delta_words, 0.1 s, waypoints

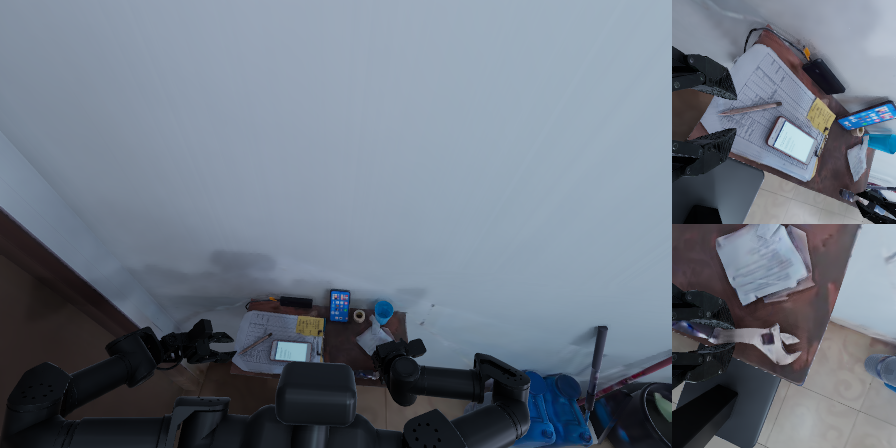R 189 1216 311, 0 100 1, 30 1 -96, 19. L -334 1148 378, 58 77 28, 43 0 -90, 39. Camera 1257, 2 77 64, 100 -3 0

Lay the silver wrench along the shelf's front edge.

R left 1 down 15 near 3 cw 6 close 19 L up 1 tipaway 0 open 2
